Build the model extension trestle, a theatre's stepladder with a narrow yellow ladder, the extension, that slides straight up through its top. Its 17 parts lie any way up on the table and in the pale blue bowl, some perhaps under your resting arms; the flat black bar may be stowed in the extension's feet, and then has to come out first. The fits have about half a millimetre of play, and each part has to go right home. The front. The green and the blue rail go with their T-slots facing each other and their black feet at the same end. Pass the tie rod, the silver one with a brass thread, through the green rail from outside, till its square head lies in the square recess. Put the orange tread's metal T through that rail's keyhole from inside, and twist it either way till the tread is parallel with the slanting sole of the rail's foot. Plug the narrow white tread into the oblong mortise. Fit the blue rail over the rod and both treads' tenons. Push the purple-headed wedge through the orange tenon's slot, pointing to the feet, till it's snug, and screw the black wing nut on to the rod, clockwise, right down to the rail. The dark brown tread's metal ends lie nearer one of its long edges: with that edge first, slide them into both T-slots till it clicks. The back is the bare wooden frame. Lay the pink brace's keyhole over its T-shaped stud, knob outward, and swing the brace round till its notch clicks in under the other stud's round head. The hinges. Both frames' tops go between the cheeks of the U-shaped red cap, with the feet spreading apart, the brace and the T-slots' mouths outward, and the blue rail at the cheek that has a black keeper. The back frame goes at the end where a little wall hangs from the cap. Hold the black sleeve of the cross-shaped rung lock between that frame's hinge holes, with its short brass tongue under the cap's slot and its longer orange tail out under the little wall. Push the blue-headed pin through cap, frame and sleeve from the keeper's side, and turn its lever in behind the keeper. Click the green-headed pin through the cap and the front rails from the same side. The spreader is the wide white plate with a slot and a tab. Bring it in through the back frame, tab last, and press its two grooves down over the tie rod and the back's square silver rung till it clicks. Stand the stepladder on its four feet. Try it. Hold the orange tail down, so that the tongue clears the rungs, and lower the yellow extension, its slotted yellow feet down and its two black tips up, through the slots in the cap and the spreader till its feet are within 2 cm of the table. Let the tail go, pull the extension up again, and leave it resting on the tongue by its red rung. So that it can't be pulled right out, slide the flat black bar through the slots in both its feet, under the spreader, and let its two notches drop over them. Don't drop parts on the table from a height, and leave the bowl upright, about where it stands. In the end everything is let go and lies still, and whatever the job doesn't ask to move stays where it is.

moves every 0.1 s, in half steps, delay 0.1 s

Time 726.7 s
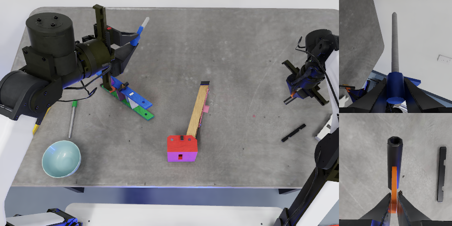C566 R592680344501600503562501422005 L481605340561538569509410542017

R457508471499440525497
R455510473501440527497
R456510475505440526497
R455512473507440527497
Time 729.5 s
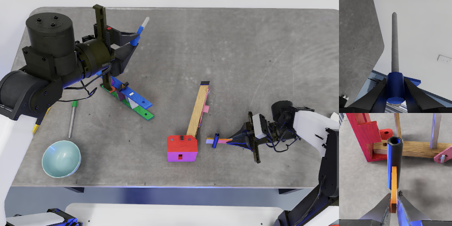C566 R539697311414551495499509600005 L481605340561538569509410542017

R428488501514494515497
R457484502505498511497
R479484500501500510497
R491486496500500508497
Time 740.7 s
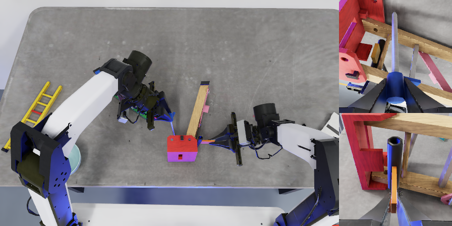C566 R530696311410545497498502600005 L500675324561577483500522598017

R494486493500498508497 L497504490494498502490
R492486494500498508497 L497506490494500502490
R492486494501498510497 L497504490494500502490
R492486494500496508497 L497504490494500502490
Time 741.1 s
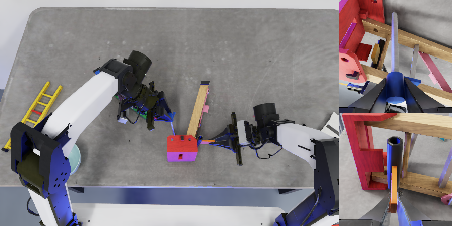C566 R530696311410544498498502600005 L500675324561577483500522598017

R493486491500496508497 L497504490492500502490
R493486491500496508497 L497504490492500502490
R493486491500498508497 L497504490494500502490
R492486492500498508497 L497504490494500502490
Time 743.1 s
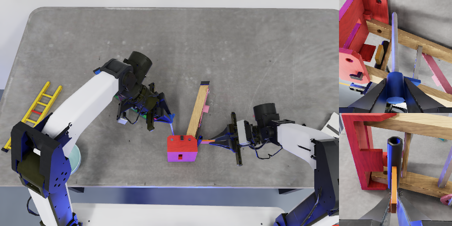C566 R530696311410544497498502600005 L500675323561577481500524597017

R494486493500496508497
R492486494500498508497
R492486494500498508497
R492486494500498508497
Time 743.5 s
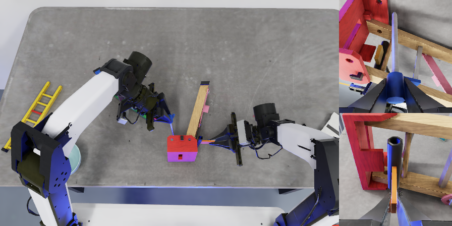C566 R530696311410544497498502600005 L499675323561577481500524597017

R494488493500496508497
R494486493500496508497
R493486491503498510497
R494486493506498513497
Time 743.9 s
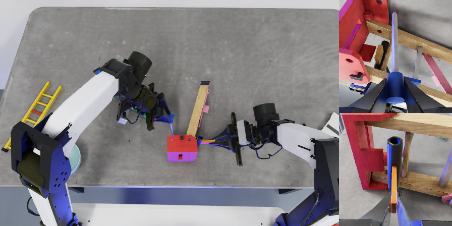C566 R530696311410544497498502600005 L499675323561577481500524597017

R494484493503498512497
R495484495501498512497
R490484493501498510497
R483484492501498510497
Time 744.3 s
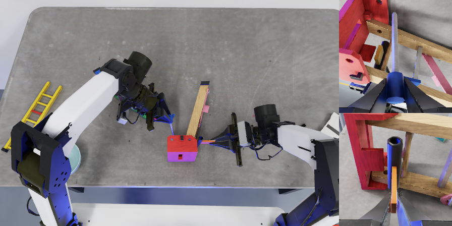C566 R529696311410543499499500600005 L499675323561577481500524597017

R481484493500496508497
R479486493500496508497
R484490494500496508497
R488494493500498508497
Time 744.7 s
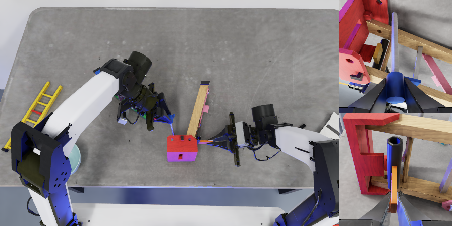C566 R527696311410543499498499600005 L499675323561577481500524597017

R490492493498498501497
R488488493500496494497
R488484493499496490497
R487484491499498490497
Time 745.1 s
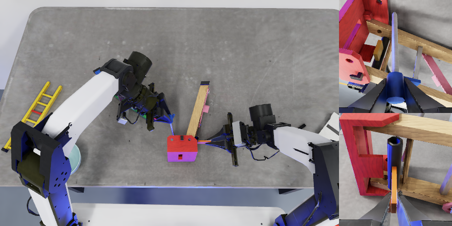C566 R526696311412548498498499600005 L499675323561577481500524597017

R485486492
R481486493499498504497
R481486493500498508497
R481486493500496508497
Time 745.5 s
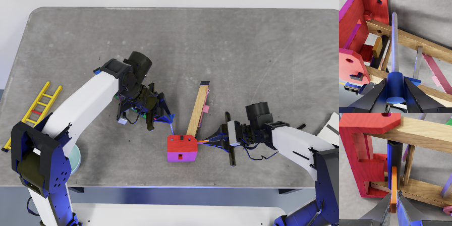C566 R525695311414551499499500600005 L499675323561577481500524597017

R481488491500496508497
R480486489500496508497
R482486488500496508497
R484486486500496508497
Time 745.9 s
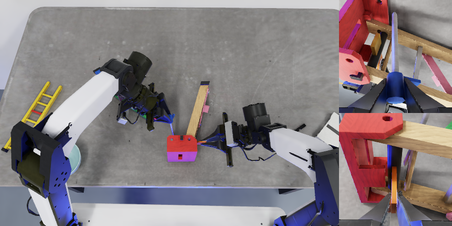C566 R523696310414551499499500600005 L499675323561577481500524597017

R486486485500490508497
R487486485502484508497
R490486486502486508497
R492486486500490508497
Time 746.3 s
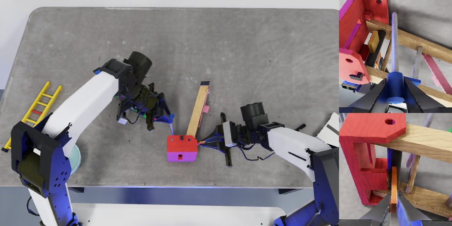C566 R522696309415552496495500600005 L499675323561577481500524597017

R491486490500494508497
R491486490500494508497
R491486490500494508497
R492486492500494508497
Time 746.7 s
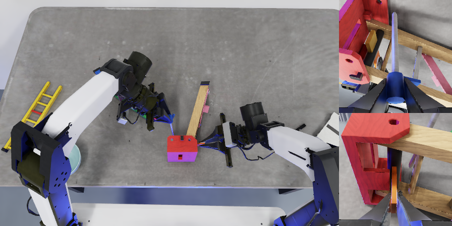C566 R522696309415552495494500600005 L499675323561577481500524597017

R492486492500494508497
R492486492501496510497
R491486490501496510497
R491486490500496508497
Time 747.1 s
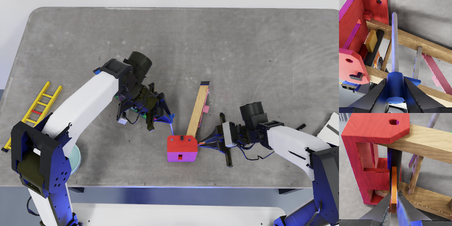C566 R522696309415552495494499600005 L499675323561577481500524597017

R492484492498496509497
R492486492498496509497
R492486492498496509497
R491486490498496509497
R492484492500496508497
R492484492500496508497
R491486490500494508497
R492486492500494508497
R492486492500496508497
R492486492498496509497
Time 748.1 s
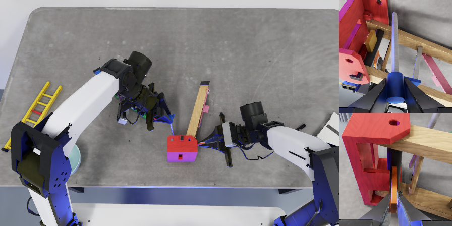C566 R522696309415552495494500600005 L499675323561577481500524597017

R492486492500496508497
R493486490500496508497
R493486490500496508497
R492486492500496508497
R492486492500496508497
R492486492500496508497
R492486492500496508497 L469472479501504504490
R492486492500496508497 L436442457503510510490
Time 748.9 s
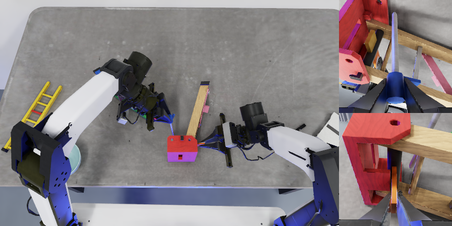C566 R522696309415552495494500600005 L496672321559578479501525597017

R492486492500496508497 L436410447506514515490
R492486494500496508497 L453396449509516516490
R494488493500496508497 L491388461513512517490
R495490495500496506497 L518388468516508519490
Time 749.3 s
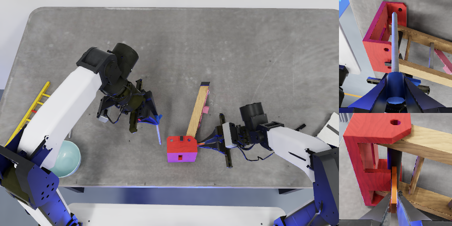C566 R522695308414551494493500600005 L491652314551584481508517598017

R495490497500496506497 L553400475520500513490
R495488497500496506497 L569416479520492511490
R495488497500498506497 L585442485519488503490
R495490497500498506497 L592466487518484497490
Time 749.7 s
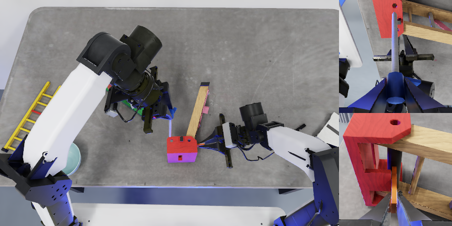C566 R522695308414551494493501600005 L504637310548587491507506600017

R495490497502498508497 L566504498513486496490
R495490497502496506497 L540528510510490497490
R496488499500496506497 L514534513506492498490
R496488499500498506497 L507526509506496498490
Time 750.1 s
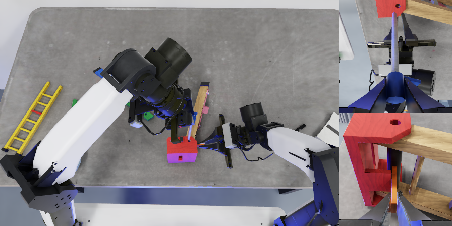C566 R522695308414551494493501600005 L513643309548588497501503600017

R495490497502498506497 L504518505505498496490
R496490499502498506497 L504520505505500496490
R496490499502498506497 L502510506506500498490
R496490499500498506497 L502500506506500498490
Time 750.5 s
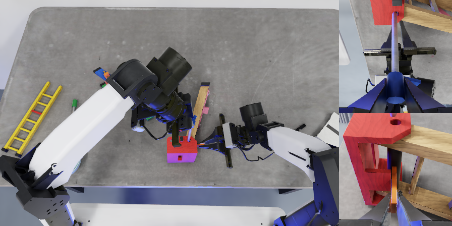C566 R522695308414551494493500600005 L513647309549587497501502600017

R496490499502498506497 L502494506
R496490499500498506497 L501494504
R496490499500498506497 L501494504
R496490499500498506497 L501494504
R496490499500498506497 L501494504
R496490499500498506497 L501494504
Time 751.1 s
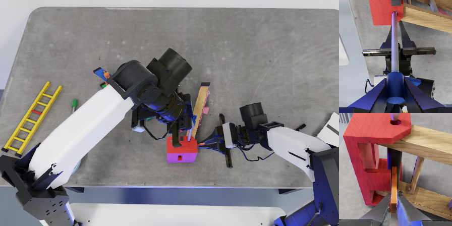C566 R521695308414550493493500600005 L513647309549587498501502600017

R496492499 L501494504
R498494501 L501494504
L501496502
L501496502
